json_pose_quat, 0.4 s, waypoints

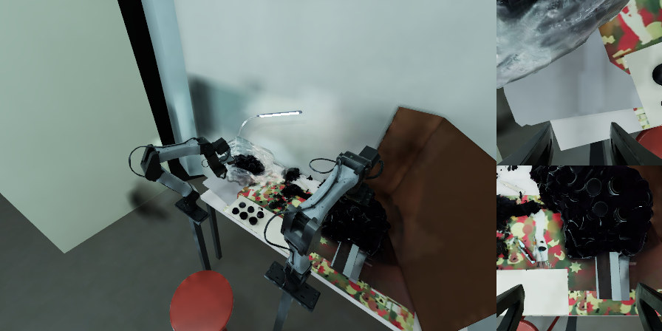R 279 -351 326, 49 1 -87, 1 -100 -1, 98. L 208 265 158, 35 1 -94, -31 -94 -12, 50. Camera -382 -388 881, 63 49 -61, 62 -79 0
{"right": {"position": [0.279, -0.351, 0.326], "rotation": [0.006, -0.967, -0.002, -0.255], "gripper": 0.098}, "left": {"position": [0.208, 0.265, 0.158], "rotation": [0.033, -0.970, 0.166, -0.175], "gripper": 0.050}}

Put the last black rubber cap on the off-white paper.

{"left": {"position": [0.208, 0.265, 0.164], "rotation": [0.030, -0.968, 0.174, -0.177], "gripper": 0.051}}
